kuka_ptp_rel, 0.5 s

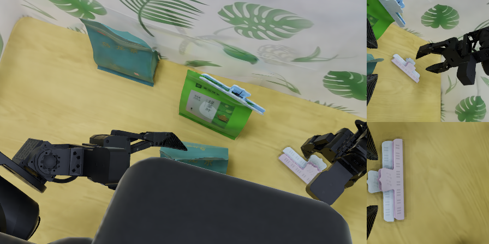R joints -5 -22 10 -86 67 -57 86, 303 -223 90, -9 6 -99, 44 90 1, 61. L joints 50 23 0 -142 -22 7 -54, 202 58 275, 31 -76 -56, -95 -25 -19, 36. Camera 110 25 1078, 19 6 -98, 31 -95 0

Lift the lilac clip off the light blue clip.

R: PTP_REL {A1 -0.39, A2 0.29, A3 -0.46, A4 0.76, A5 0.55, A6 -1.52, A7 0.09}
R: GRIP(62.4)
L: GRIP(36.1)
